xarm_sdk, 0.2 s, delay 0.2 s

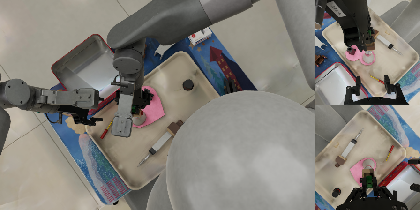R 269 33 224, -26 21 -94, 66 75 -1, 12. L 326 114 211, -38 -52 -77, -80 59 0, 48. Camera 107 74 1241, 13 -9 -99, -59 -81 0
right.set_servo_cartesian([269.2, 33.3, 224.4, -179.2, -19.5, 138.6])
right.set_gripper_position(142)
left.set_servo_cartesian([325.9, 114.4, 211.4, 179.7, -39.9, -126.3])
left.set_gripper_position(576)

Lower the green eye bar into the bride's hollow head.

right.set_servo_cartesian([265.1, 36.6, 217.8, -179.3, -18.6, 139.0])
right.set_gripper_position(72)
left.set_servo_cartesian([325.9, 114.7, 211.4, 179.9, -39.9, -126.3])
